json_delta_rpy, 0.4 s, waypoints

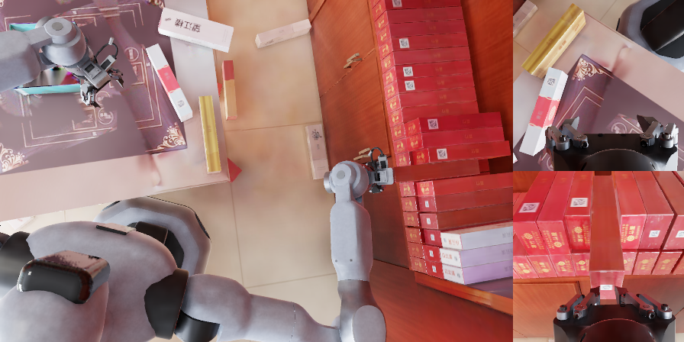R 433 -691 395, 25 -66 -71, -94 -35 0, 22. L 449 172 360, -11 -19 -98, -87 50 0, 85. Camera 193 -145 1573, 13 -12 -98, 24 -96 15

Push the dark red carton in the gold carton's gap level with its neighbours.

{"right": {"position": {"x": 22.5, "y": -62.2, "z": 1.1}, "rotation": {"roll": 0.0, "pitch": -0.2, "yaw": -0.2}}, "left": {"position": {"x": 0.0, "y": 0.1, "z": 0.0}}}
